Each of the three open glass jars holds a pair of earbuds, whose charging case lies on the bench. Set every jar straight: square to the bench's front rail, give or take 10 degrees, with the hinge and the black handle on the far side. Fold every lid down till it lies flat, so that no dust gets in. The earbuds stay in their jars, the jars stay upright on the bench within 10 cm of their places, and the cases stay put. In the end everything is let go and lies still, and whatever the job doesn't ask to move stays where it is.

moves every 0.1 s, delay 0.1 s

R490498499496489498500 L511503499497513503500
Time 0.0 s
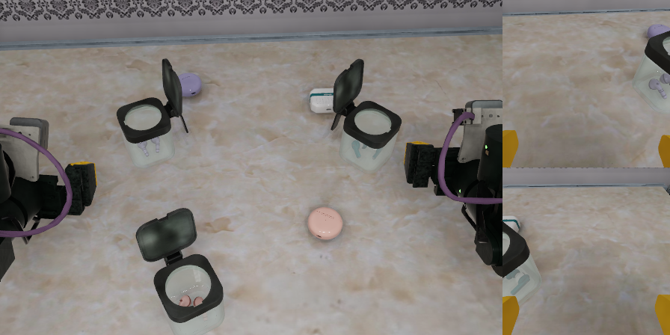C552 R571653381501539592600498499093 L425656376508544589600500492093

R480496497493478496500 L522507497493526506500
R476490495490470494500 L528511498489537507500
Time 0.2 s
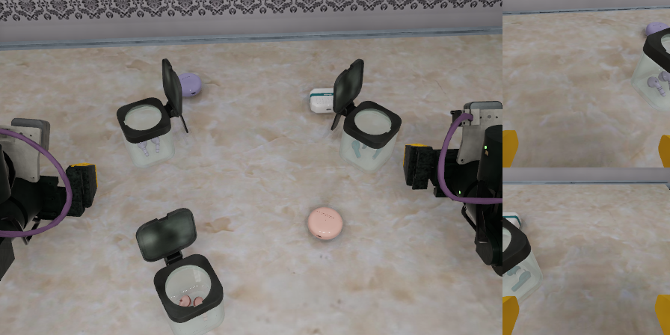C552 R570655380498542591600497503093 L426657375511546588599501488093

R476478497491465494500 L530511501487543508500
R477478500488463495500 L528504506487547508500
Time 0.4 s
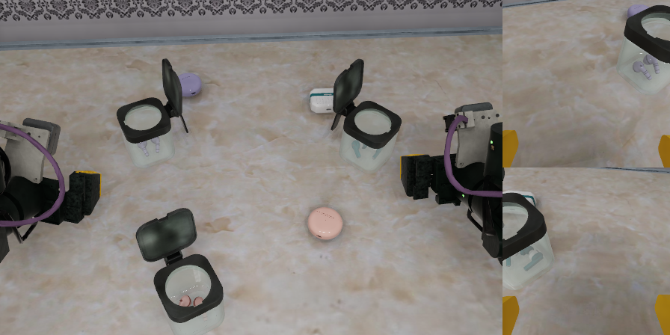C552 R568655379488548587599495516093 L429658376522551583596503473093

R477488499483461495500 L527501505486550508500
R473497498481460495500 L526496507486550507500
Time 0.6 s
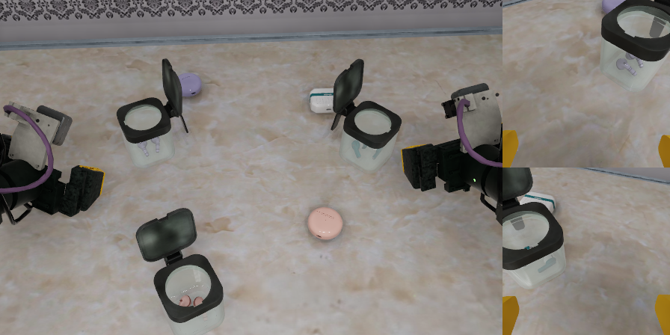C552 R567651380480550584596493527093 L431658379531556577591505459093

R470504496480459496500 L526494506485549506500
R472513495479463497500 L530499504483545504500
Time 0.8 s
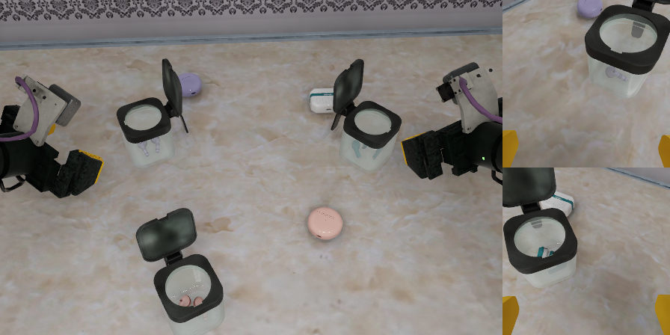C552 R564647383468556577590491543093 L433655385544561566580508440093

R477515496480468499500 L531502502482540503500
R485508496486478500500 L526500497484530501500
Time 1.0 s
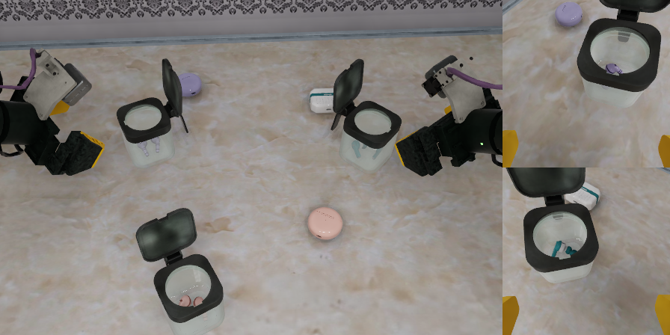C552 R561649385458564564580493559093 L435653391553566554565509425093

R491501496491485501500 L519496494487521499500
R494497493494491502500 L516495486490513497500
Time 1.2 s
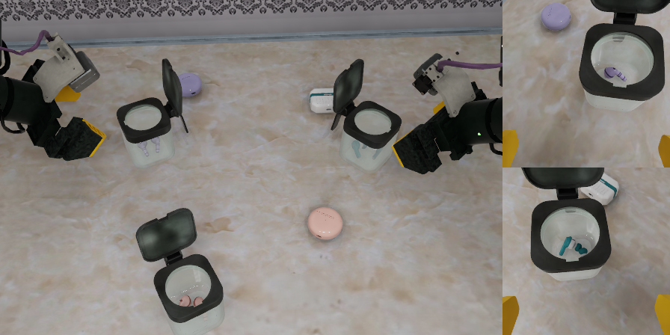C552 R559651386452570552571497570093 L437653396557571540552507415093

R495496495496494503500 L512497485492509496500
R496497497497496503500 L511501485493506495500
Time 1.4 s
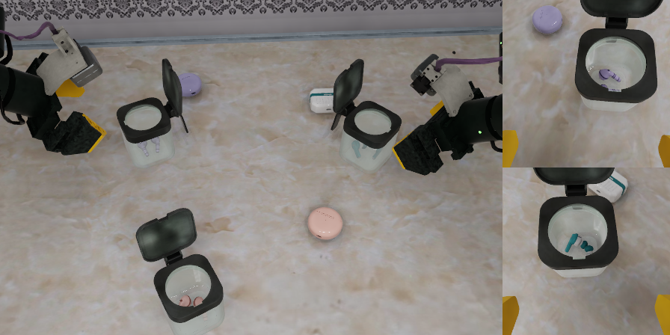C552 R558651385451572550569498572093 L438651397558573537548506412093

R497497498498497503500 L511500488494505495500
R497496499499497503500 L511499492496505495500
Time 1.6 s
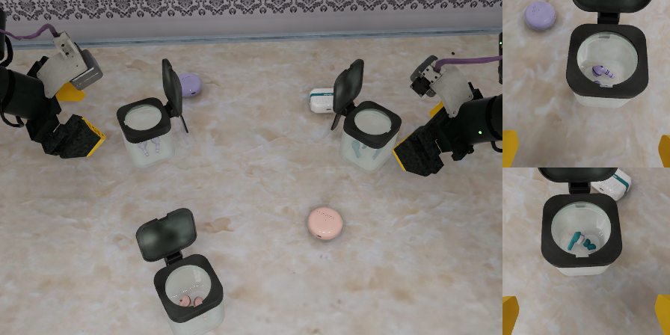C552 R558651385450572548568499573093 L438652395559574534547503412093

R497495500499498503500 L511498493496505495500
R498495500499498503500 L510498495497504495500
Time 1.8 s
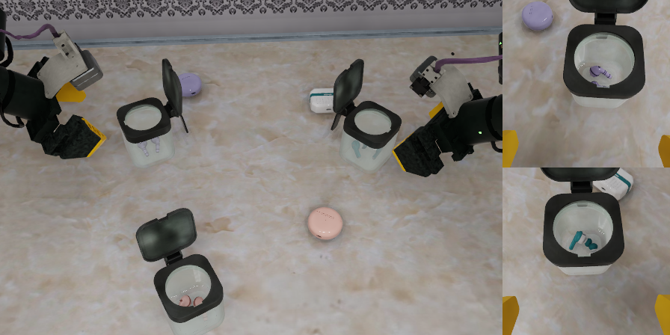C552 R558651385450572547568499573093 L439652394560573532546502411093

R499497500 L507499496498503497500
L504500497
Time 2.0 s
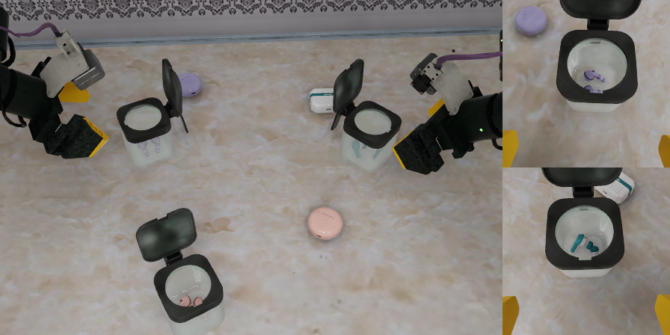C552 R558650385448572547567500574093 L440652394562572530544500410093

hold
hold
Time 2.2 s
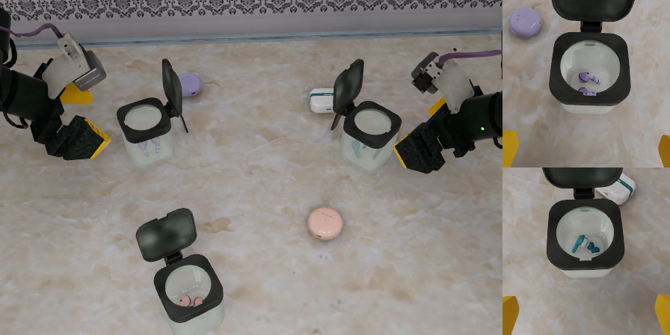C552 R557650385447571546567502574093 L441652393563572529543499410093

hold
hold
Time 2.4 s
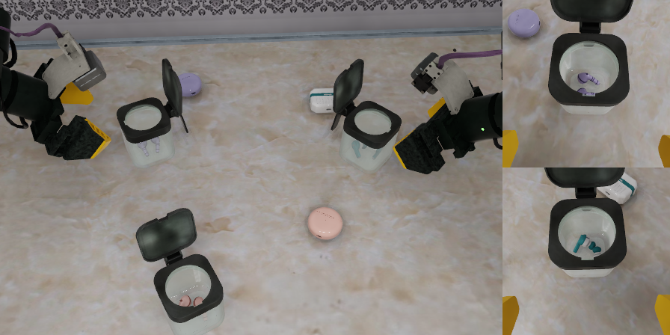C552 R557650384447571546567502574093 L441651393563572529543498410093

hold
R497512507 L504515504499499500500
R494523513500502500500 L510530507497498500500
R487529524 L519539509496498501500
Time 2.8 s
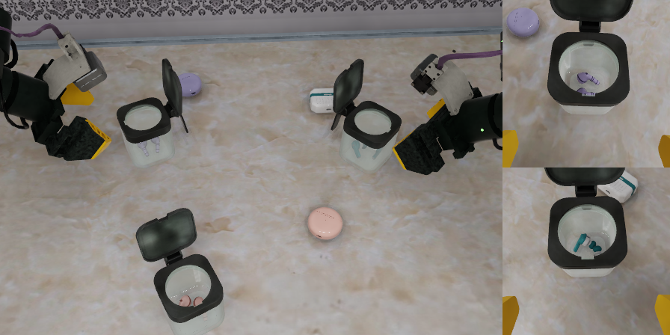C552 R557650384447572545567502574093 L441652393564572528542498409093

R481526533503503499500 L525542512497497502500
R472519535504501498500 L530527518501497502500
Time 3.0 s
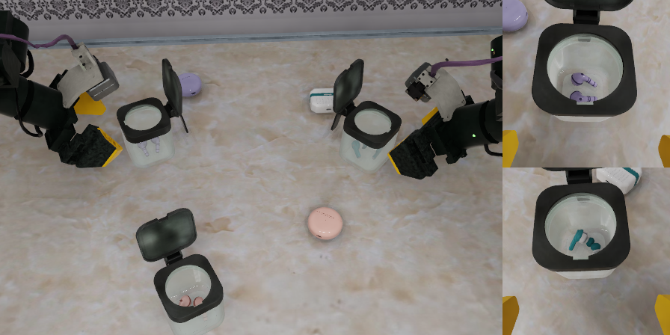C552 R557656386447573544567505574093 L444658394564572525541495409093

R468512537506501498500 L531515525505497502500
R474504533507501498500 L524507524506497502500
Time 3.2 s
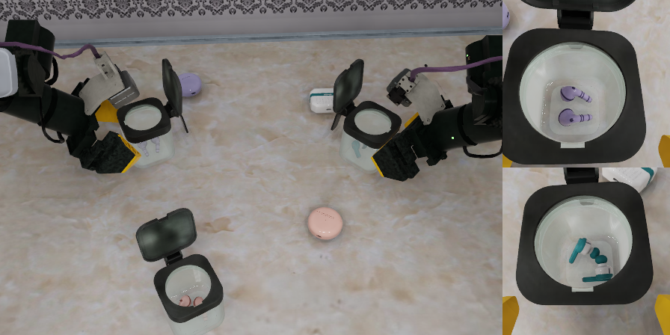C552 R551662390446573541566506575093 L452664395565572522539493408093

R480501526506502498500 L518502523506497502500
R494497518503506498468 L504496517504493503468
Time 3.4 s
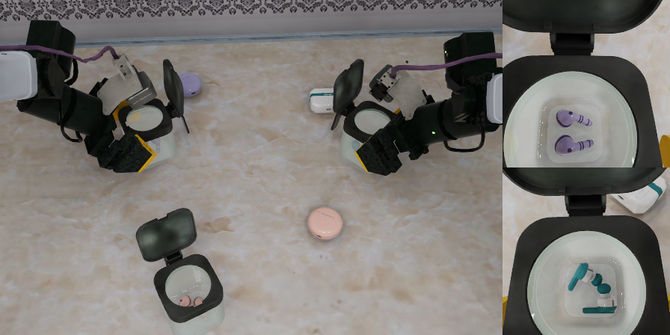C552 R546664394445572542564505576093 L457665397566572522538494408093

R504494512501511498468 L493493514501490503468
R512486512503521497483 L487486516502481503482
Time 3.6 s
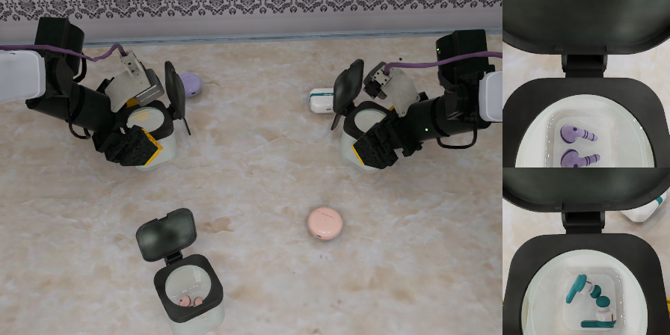C552 R545664396445572542565505576077 L459665399566572523538495408077

R518478515505531497487 L484478520504473504487
R521477512506542496487 L480477520505462505487
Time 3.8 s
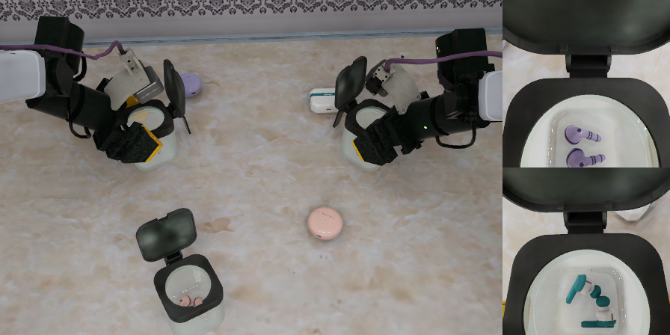C552 R546664397449573545570506571075 L458665400564572526543493410075

R521477508507549497487 L477476520505455504487
R515477505510551499490 L476476519507447503490
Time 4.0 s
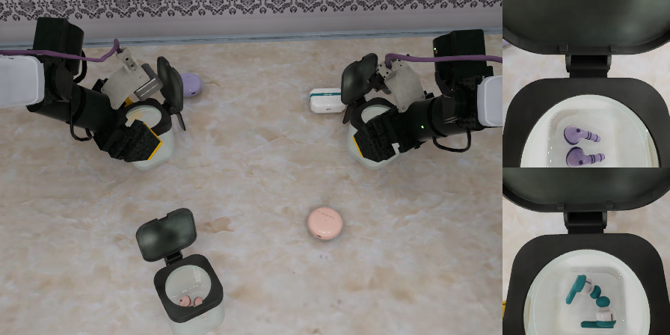C552 R548663397459575552582505557075 L457665400558574533556493417075

R511476504512552500490 L475476519509441501490
R506485505509546499490 L476476515511438500490
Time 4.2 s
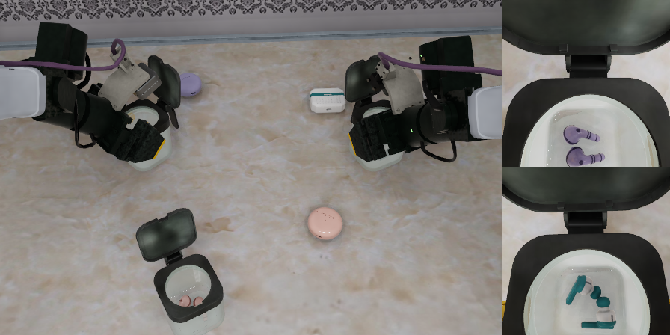C552 R548663396472576558592503539075 L456665399548576543572494431075

R501495506506540497490 L476475513512436499490
R500497507506530497490 L479480511511440500490
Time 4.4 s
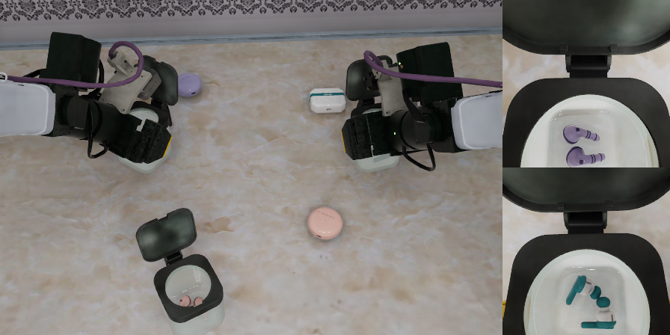C552 R546663395484576563598502522075 L455665398535577553586495450075

R500499507505522497490 L481485509510443501490
R504506504504514498490 L484492509508452503490
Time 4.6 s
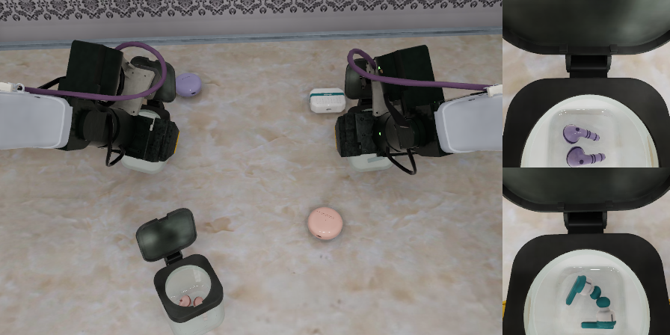C552 R545663396492576565599501511075 L456664398521577560596497471075

R506513499503509498490 L487500508506460504490
R505494498503504497520 L487500510506469503490
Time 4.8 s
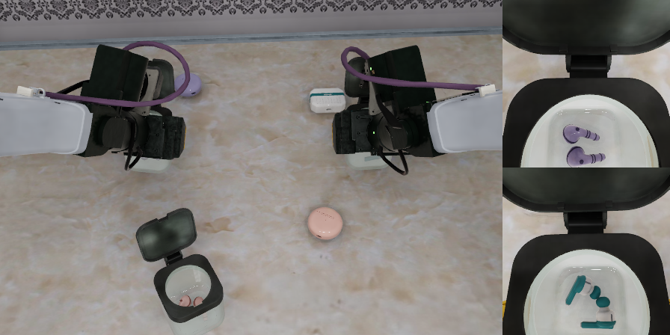C552 R544663396494575566600502506075 L457664397509577563599498488075

R503474498503500497520 L488499510505477503490
R504455496502499496514 L484506503504484503490
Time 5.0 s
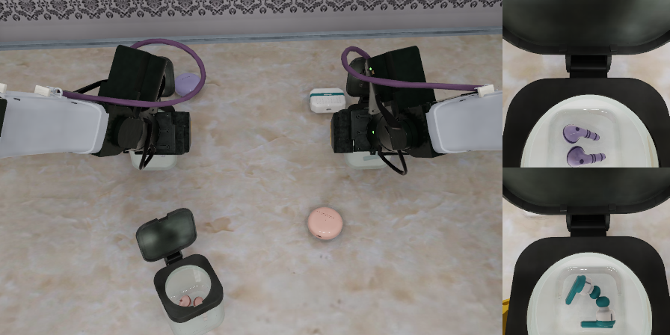C552 R544663397494575566600502506079 L458664398503576565600499497075

R505435498503498497500 L482513499502489504490
R502413510506498498500 L484492500503493504520
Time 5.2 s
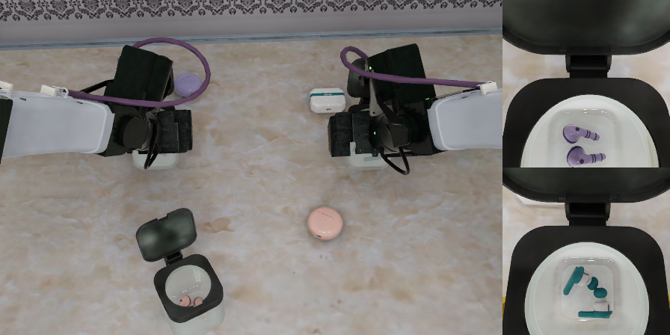C552 R545661395495578563600500507093 L459665399500576565600498503075

R502407517507499499500 L486471501503496504520
R503434530503501498460 L485453500502498504515
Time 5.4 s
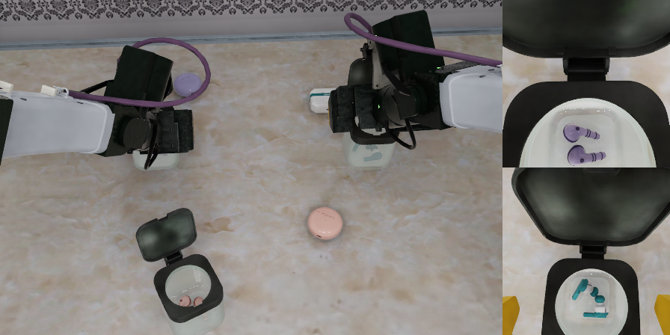C552 R543648398493575566600501509093 L458665398499576565600498503085

R505465537498502497460 L485432502503499503500
R506493542496502497460 L489414513506499502500
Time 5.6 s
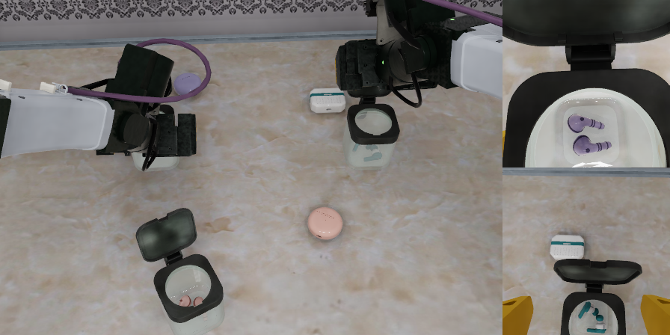C552 R543633405492571570600502509064 L458664397498579561600501502093

R506516543495502496475 L489408520507499501500
R505522534498502497485 L487429535505497502460
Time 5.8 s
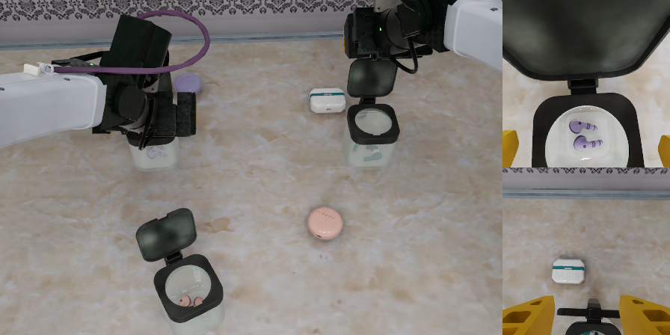C552 R542632414493572570600502509038 L459652400500578563600500500093

R502513531505502499500 L484455542501496503460
R501498509509504500500 L483482548500496504460
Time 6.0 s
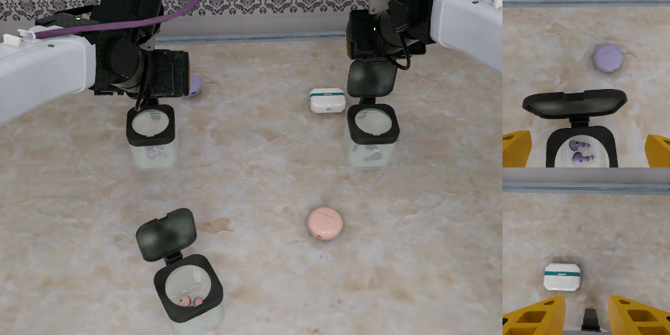C552 R543637418494575566600501509029 L460638406501575567600498500065

R500487493512506501500 L483508548498495504475
R502493475511506501500 L484519538501495503484
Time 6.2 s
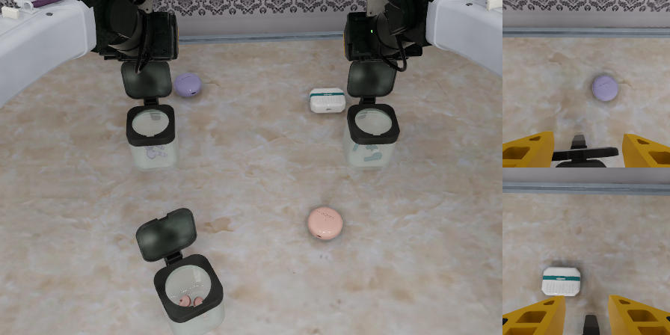C552 R542639420493574567600501509029 L459632414501573569600498501045

R505498460508507501500 L488512535506495501500
R504507453505506500500 L490495513510494499500
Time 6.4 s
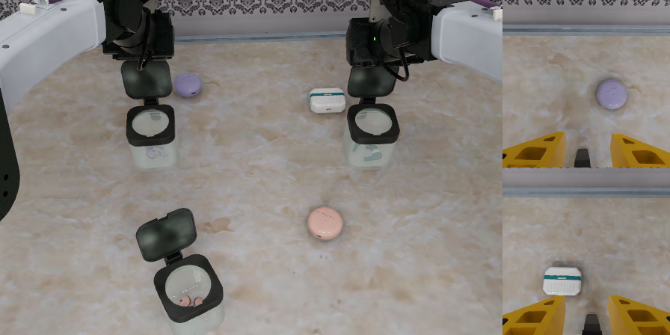C552 R543638416492570571600502508029 L458639420499576565600499502030

R504515452504506499500 L493483497513492498500
R502517458504505499500 L492488479512491498500
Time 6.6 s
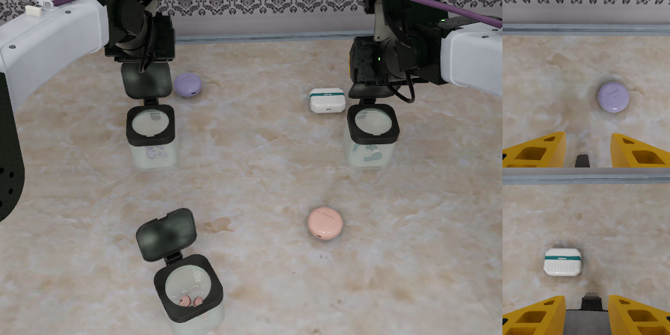C552 R544642407493571570600503508029 L458640422500574567600499502029

R502512465507505500500 L489495463509491499500
R502513480507505499500 L489504457507492501500
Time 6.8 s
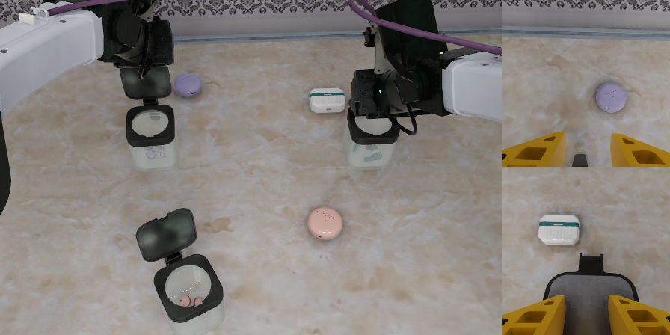C552 R544649399494574567600502508029 L458640418501572569600497502029

R503521488505505499500 L489510457506492501500
R505523494503505498500 L489509465508492501500
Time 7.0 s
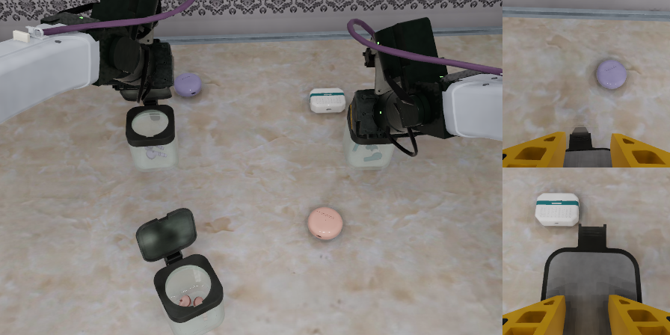C552 R544652395494575566600502508029 L458643411501573568600497502029

R507533490498504497500 L490499474511492499500
R507508489498504497500 L491502487511492500500
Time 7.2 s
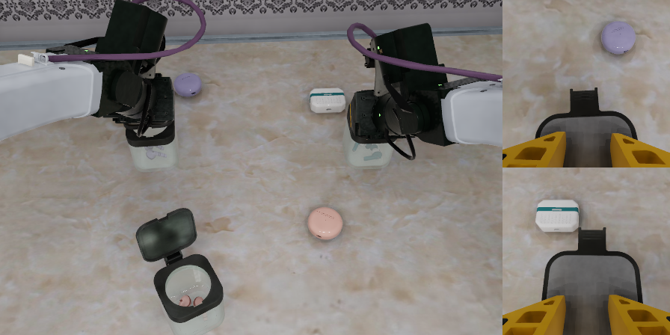C552 R544652396494571570600502507029 L458652400499577564600499502029

R507482489499504497500 L491512494509493500500
R503469482499505498500 L487523497504493502500
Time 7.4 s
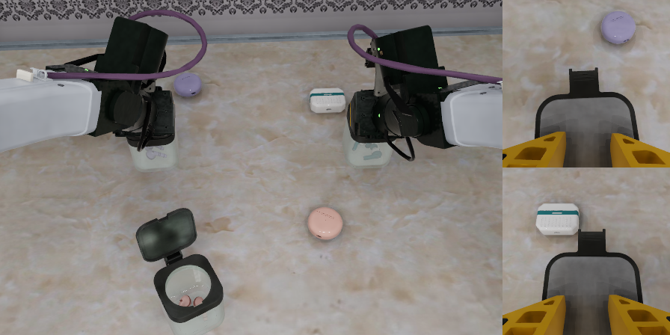C552 R544652396494571570600502507029 L459653398499575566600499502029

R499456477500507498500 L483535493499493504500
R487455460502505498500 L484508492498495503500
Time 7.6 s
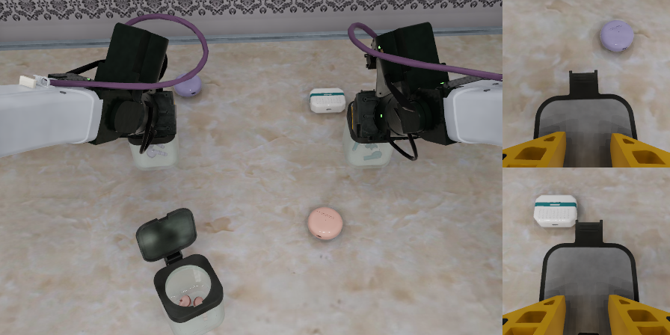C552 R545651393495574567600501506029 L459653399499572570600498503029

R478460445503503498500 L486482492499496503500
R471471432504500498540 L483468485498499503500
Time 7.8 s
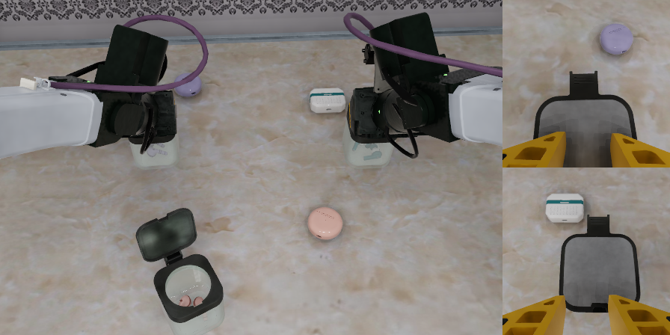C552 R542647390495574567600501506029 L459653399499571570600498503029

R471485426503500498540 L480454481499501502500
R471496427502500497540 L468456474501503502540
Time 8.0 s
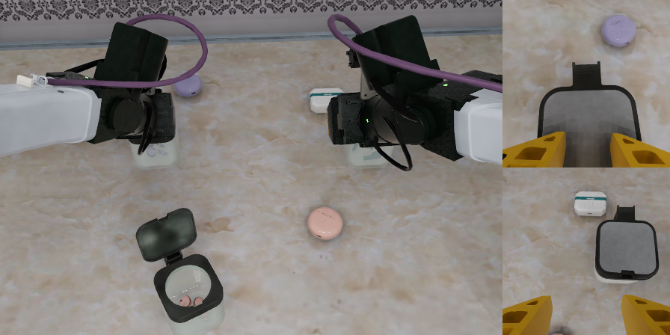C552 R533639377489572568599503513058 L458653396499575566600500501029

R470499431503501498525 L457462473503503501540
R469500434504501499516 L442473477505501501540
